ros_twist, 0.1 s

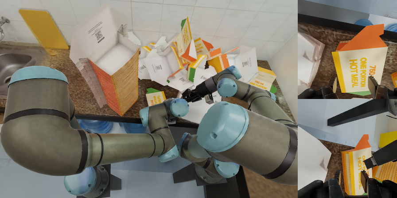R 362 -213 135, -2 65 -76, -1 76 65, 40. L 350 -103 118, 50 1 -87, -2 100 0, 60. Camera -64 64 914, 50 -9 -86, -10 -99 4

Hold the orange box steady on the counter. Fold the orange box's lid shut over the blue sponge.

finished: true
